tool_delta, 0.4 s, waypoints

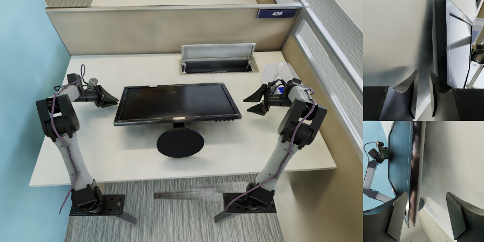R 342 768 571, -76 50 42, 46 87 -20, 64. L -329 828 628, 71 55 45, 48 -84 26, 18. Camera 870, 2 85 52, 100 -2 0

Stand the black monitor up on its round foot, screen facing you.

R516493526501496509505 L471514450498508490516
